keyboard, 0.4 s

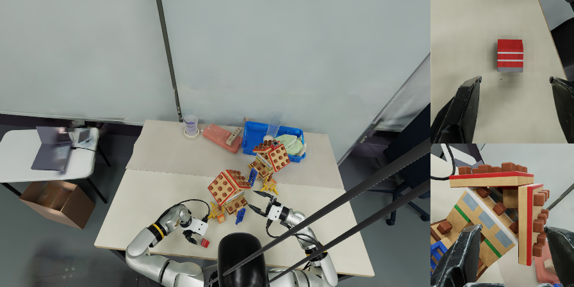R 169 758 382, -85 9 52, 36 -63 69, 50. L -41 951 302, 44 87 -23, -43 -2 -90, 51. Camera 1016, 2 75 66, 100 -3 0

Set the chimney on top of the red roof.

R> x1 L> d8 f14 s1 i1 x1
